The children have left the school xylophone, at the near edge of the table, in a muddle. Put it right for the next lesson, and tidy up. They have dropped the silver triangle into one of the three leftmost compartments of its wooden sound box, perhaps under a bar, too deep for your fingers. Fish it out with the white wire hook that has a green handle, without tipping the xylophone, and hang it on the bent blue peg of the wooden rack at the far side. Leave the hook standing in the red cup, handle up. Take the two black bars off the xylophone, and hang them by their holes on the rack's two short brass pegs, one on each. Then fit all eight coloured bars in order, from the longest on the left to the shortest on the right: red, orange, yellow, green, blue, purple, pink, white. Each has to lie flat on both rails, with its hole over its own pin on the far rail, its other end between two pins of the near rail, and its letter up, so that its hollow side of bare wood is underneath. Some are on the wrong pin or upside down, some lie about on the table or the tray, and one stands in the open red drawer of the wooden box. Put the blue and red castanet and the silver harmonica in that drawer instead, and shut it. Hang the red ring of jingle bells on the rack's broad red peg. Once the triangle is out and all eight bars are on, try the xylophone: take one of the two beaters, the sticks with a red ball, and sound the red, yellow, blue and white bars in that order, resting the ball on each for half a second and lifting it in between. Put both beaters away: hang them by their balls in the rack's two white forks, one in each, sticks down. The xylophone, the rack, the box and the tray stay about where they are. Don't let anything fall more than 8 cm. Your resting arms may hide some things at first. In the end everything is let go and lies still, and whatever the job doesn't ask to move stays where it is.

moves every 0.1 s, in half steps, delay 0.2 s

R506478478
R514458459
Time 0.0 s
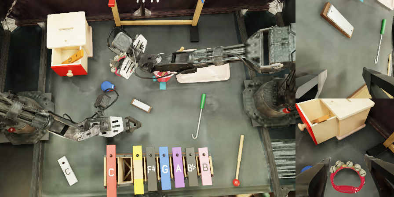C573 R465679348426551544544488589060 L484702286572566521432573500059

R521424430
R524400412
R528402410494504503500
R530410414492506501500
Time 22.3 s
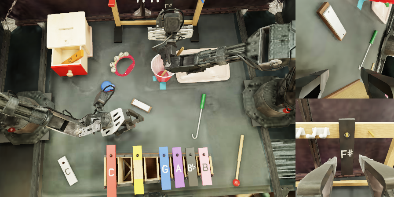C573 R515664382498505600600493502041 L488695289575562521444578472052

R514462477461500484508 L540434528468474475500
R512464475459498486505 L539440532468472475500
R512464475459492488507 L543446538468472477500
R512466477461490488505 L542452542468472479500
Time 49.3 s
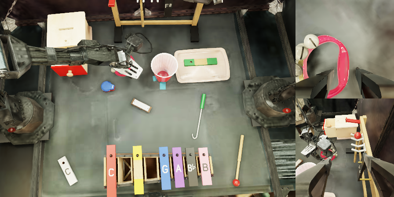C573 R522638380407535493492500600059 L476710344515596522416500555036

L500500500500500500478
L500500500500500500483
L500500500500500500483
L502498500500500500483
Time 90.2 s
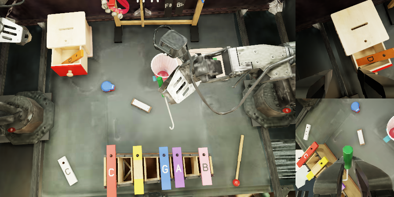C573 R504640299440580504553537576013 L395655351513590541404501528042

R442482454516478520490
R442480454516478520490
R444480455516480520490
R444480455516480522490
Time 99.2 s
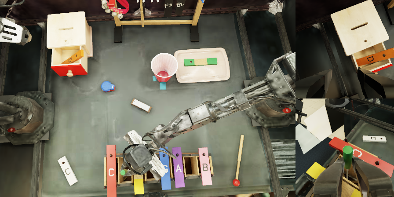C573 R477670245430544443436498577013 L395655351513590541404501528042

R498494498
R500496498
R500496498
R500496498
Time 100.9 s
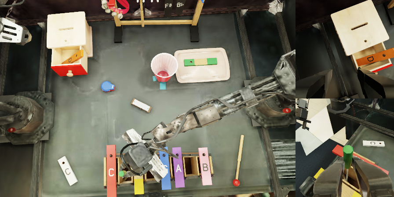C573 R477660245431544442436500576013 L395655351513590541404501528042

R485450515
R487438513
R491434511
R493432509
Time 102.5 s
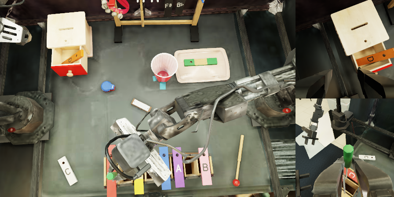C573 R477625245432544442434499576013 L395655351513590541404501528042

R491492509
R491494507
R496498504
hold
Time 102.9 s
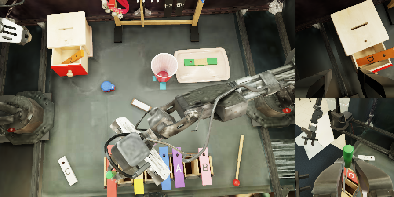C573 R476624246431544442435499576013 L395655351513590541404501528042

hold
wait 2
R505486513500504498490
R512472523500506498490
R522444542502512500490
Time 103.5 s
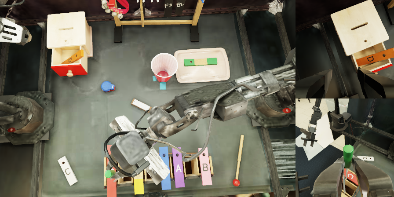C573 R476624246431543443436499577013 L395655351513590541404501528042

R529422555502516502490
R536408564502518504490
R538404568502520504490
R540404572502520502490
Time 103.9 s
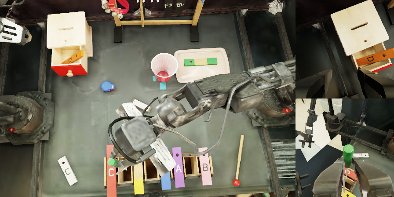C573 R479615253427544448442500582013 L395655351513590541404501528042

R540406572502520502490
R540414572502520502490
R538424572502520500490
R534442563502518500490
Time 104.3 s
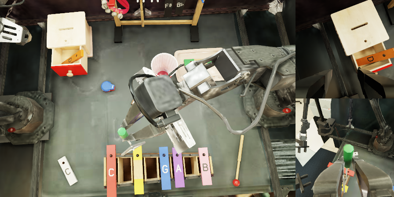C573 R486598266420543458453500588013 L395655351513590541404501528042

R531458559502516500490
R527470555502514500490
R527476555502512500490
R527484559502514498490
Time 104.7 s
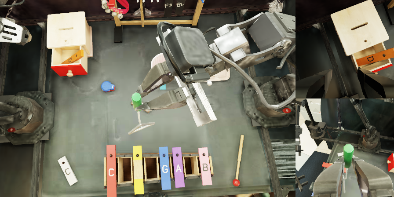C573 R492587277416542467463499593013 L395655351513590541404501528042

R529488557500514498490
R530498563500514498490
R532508571500514496490
R531518575501516494490
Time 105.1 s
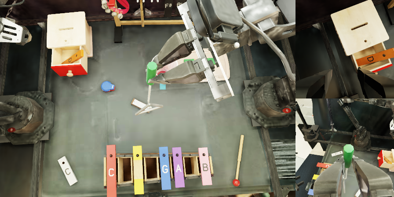C573 R498581287412540474471499596013 L395655351513590541404501528042

R519522552503510494490
R519524550503510494490
R523526556503510494490
R528526571501512494490
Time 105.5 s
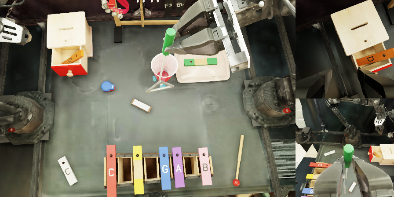C573 R505579299410539481479499598013 L395655351513590541404501528042

R517526556501510494490
R517526554501510492490
R521528556501510492490
R528528571501512494490
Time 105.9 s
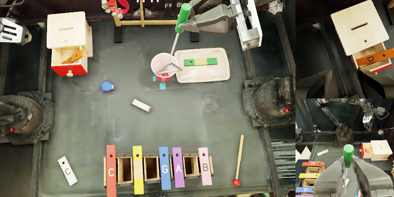C573 R511579309408538488487499599013 L395655351513590541404501528042

R515528556499510494490
R515528554499510494490
R517534558499510492490
R525534575499514492490
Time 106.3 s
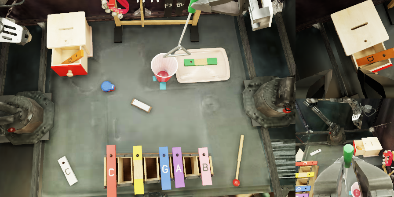C573 R516579320408538495494498600013 L395655351513590541404501528042

R515532558497510492490
R511534551497508492490
R512540549497508494490
R515544560497510494490
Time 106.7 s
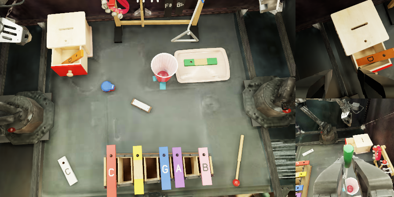C573 R522579330408538502502498600013 L395655351513590541404501528042

R518546566497512494490
R516550564497512494490
R516554562495512493490
R516560564495512493490
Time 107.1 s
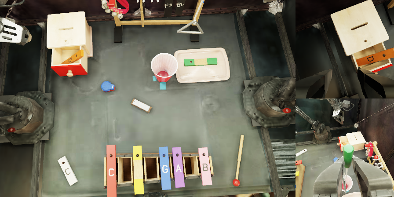C573 R527582339408538509509497600013 L395655351513590541404501528042

R518568568494512495490
R521572572494514495490
R513560555492510495490
R513560551492510495490
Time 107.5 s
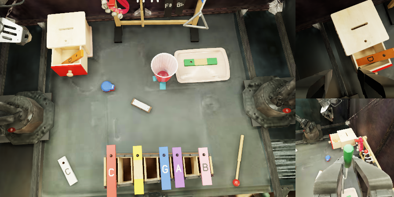C573 R533588349409538517517497599013 L395655351513590541404501528042

R513568553492510495490
R520576564492512497490
R515564554492510497490
R513560549492510497490
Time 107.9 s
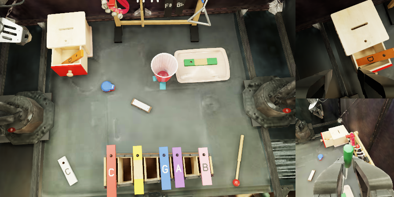C573 R537595357411538523524497597013 L395655351513590541404501528042

R510560545494508497490
R512558547494508497490
R512554543492508497490
R509550535492506497490
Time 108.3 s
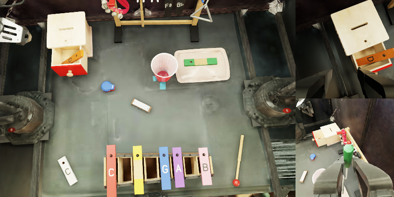C573 R541601365412538529530497595013 L395655351513590541404501528042

R503546528492504497490
R500538522492502497490
R498534522492500497490
R496532524492498497490
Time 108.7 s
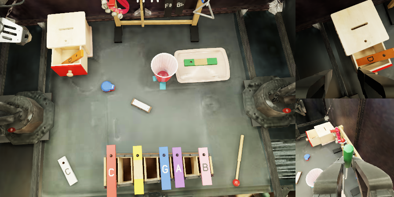C573 R543605369413538533535497594013 L395655351513590541404501528042

R496534526492498495490
R496532526492498495490
R496528526494500497490
R496522522
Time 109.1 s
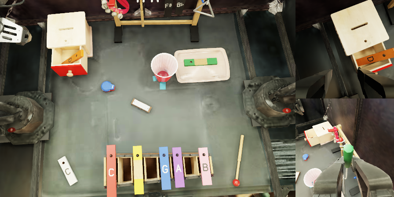C573 R544606372414538533535498594013 L395655351513590541404501528042

R495520516
R493520511
R493518511
R493518509
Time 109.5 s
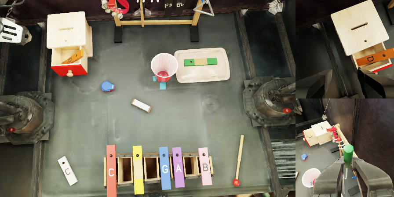C573 R544607374414538533535498594013 L395655351513590541404501528042

R493520509494498497490
R495514508
R498508502
R498504500
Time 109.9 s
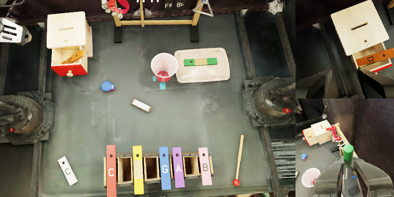C573 R543609375414539532535499594013 L395655351513590541404501528042

hold
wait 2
R503502512
R504502524
R503500532502500502490
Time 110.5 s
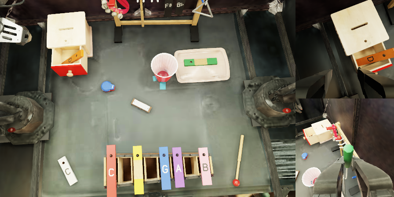C573 R543610375414540531534500594013 L395655351513590541404501528042

R503494534
R503496532
R503496530
R505498529
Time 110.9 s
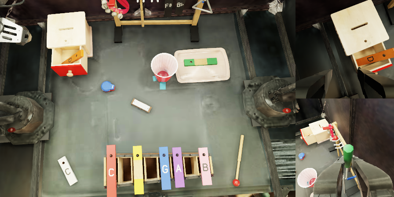C573 R543611380414540531534500594013 L395655351513590541404501528042

R504500526
R504500524
R504502524
R506504519
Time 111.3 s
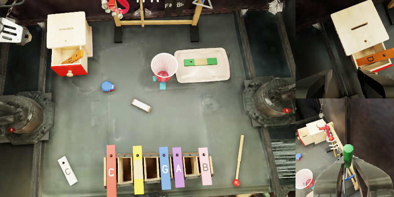C573 R544612386414540531534500594013 L395655351513590541404501528042

R507506513
R510508505
R510512501
R510518499
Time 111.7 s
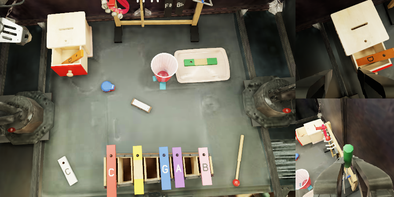C573 R545613389414540532534499594013 L395655351513590541404501528042

R510520497
R506520497
R504518496
R502516496
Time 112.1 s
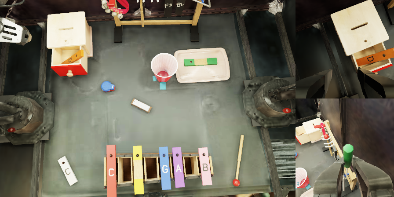C573 R546616390414539532534499594013 L395655351513590541404501528042

R502516496
R502516496
R502518496
R500518496
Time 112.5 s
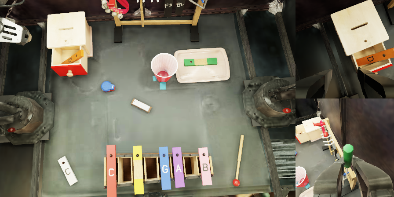C573 R547619390414540531534499594013 L395655351513590541404501528042

R500520496500504500490
R496522498500506498490
R490520495500508496490
R487520493499508494490
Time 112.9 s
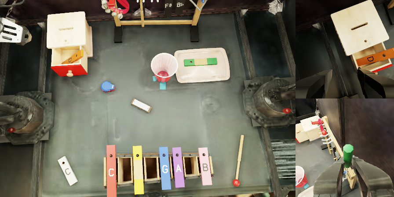C573 R547622390414540533536499593013 L395655351513590541404501528042

R485522491499510494490
R489520493498510496490
R489518493498510496490
R493512493498514496490
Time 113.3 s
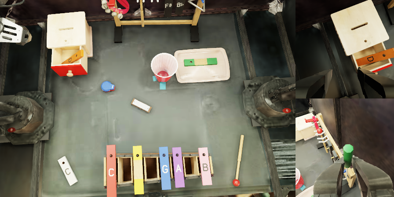C573 R545625391418542538541498591013 L395655351513590541404501528042

R495508493498516498490
R497504492500518498490
R497502494502520498490
R497502492502520496490
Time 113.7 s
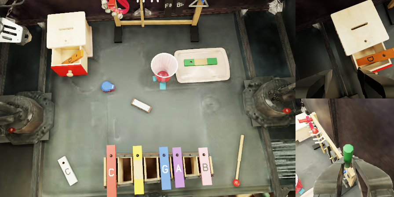C573 R544627391422544545549498587013 L395655351513590541404501528042

R497504494502520496490
R499502494502520496490
R498504496502520496490
R498502496504520496490
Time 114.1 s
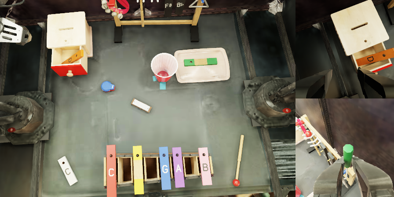C573 R544627391429544555561498579013 L395655351513590541404501528042

R498502496505520494490
R498500496507518495490
R498500496507518493490
R498500496507518493490
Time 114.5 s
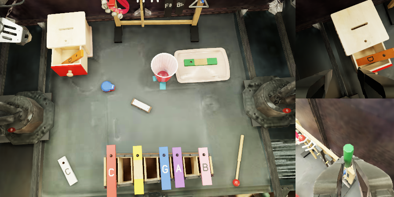C573 R544627391438545564571498570013 L395655351513590541404501528042

R498500496507518493490
R498498496507518493490
R498498498507518493490
R498494500507518495490
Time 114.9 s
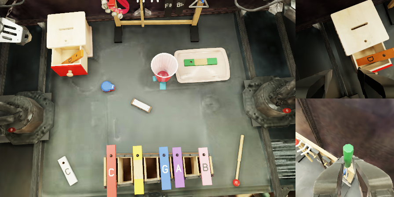C573 R544628390448546572580497560013 L395655351513590541404501528042

R496490500507520495490
R496486500506520497490
R496486500508520497490
R498486500508520497490
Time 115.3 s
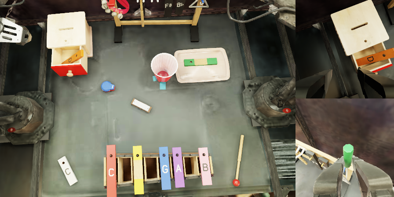C573 R544629390459547578587495549013 L395655351513590541404501528042

R496486500506520497490
R496484500506520497490
R496486500506520497490
R496484500506520499490
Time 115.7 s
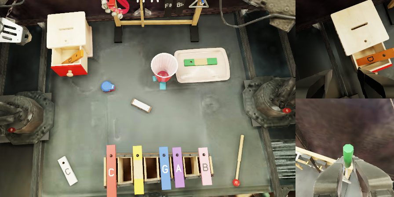C573 R543629390470547583593493537013 L395655351513590541404501528042

R498484500506522499490
R500484502506520501490
R502484504508518501490
R503484508508516503490
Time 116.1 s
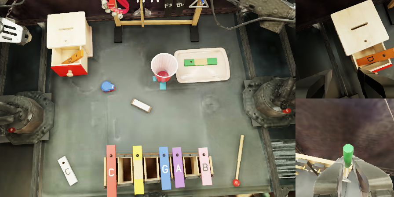C573 R543630390482547586597491525013 L395655351513590541404501528042

R505484509506514503490
R501482506506508503490
R500482502506502503490
R498484500506500503490
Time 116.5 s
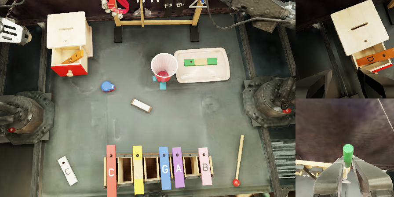C573 R544630391491547588598491515013 L395655351513590541404501528042

R500482500506500503490
R500482500506500503490
R498482500506500503490
R498488500
R498490498
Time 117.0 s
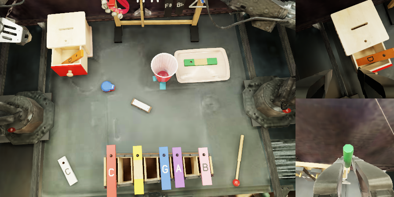C573 R544629392491546588599492514013 L395655351513590541404501528042

R502492500
R500496500
hold
hold
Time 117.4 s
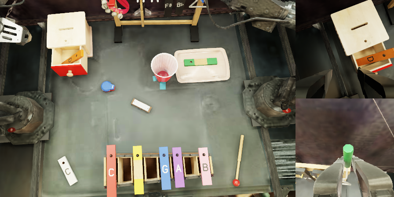C573 R544628391491545589599492514013 L395655351513590541404501528042

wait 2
R510498499
R518500500
R528502501
R534508501
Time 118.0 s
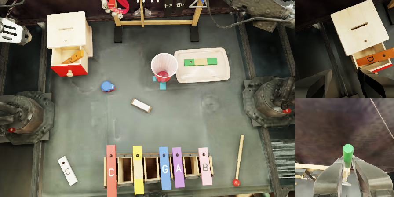C573 R544626391490544589599493514013 L395655351513590541404501528042

R538508502
R538504500
R540502500
R540502500
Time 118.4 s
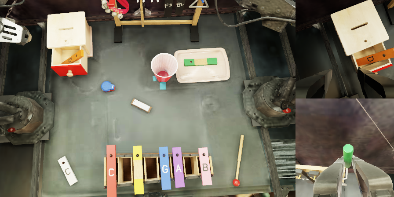C573 R549624391489543590599494514013 L395655351513590541404501528042

R530506483496500496490
R519508466
R508510453497500494490
R503510446497498494490
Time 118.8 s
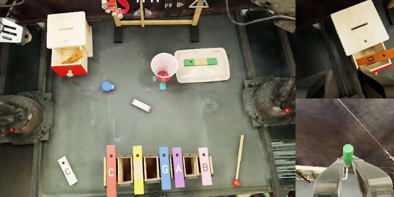C573 R555621389490543590599495514013 L395655351513590541404501528042

R499514442498500496490
R496516439500504498490
R478530438502508502490
R464540438506512505490
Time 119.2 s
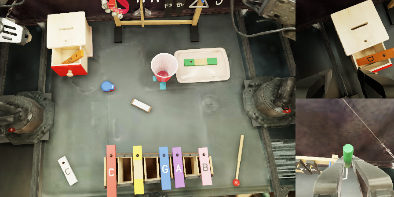C573 R556620380490543590599496513013 L395655351513590541404501528042

R456548438508512505490
R466540457506508499490
R468540457506510499490
R466542455506514503490
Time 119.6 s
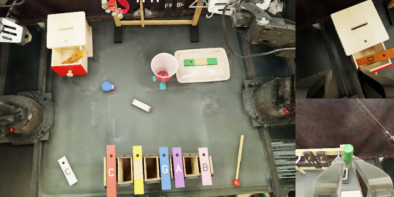C573 R549624368492540591600504507013 L395655351513590541404501528042

R455548442508514505490
R466534455506508501490
R466530457508510503490
R462532452507514507490
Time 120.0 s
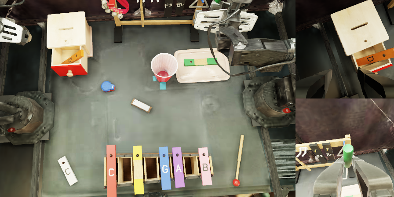C573 R543630360497537593600509500013 L395655351513590541404501528042

R455536442509514509490
R466526453508508505490
R468526455508510505490
R464530452507514507490
